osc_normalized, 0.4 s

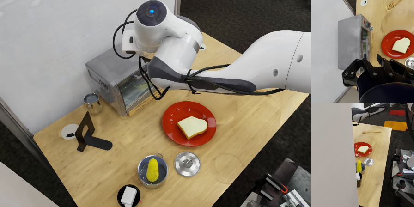R 747 70 333, 36 -30 -88, -93 -6 -36, 45. Camera 262 486 902, 46 -42 -78, -67 -74 0

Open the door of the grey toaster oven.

[0.023, -0.013, -0.137, -0.036, -0.015, -0.016, -0.02]
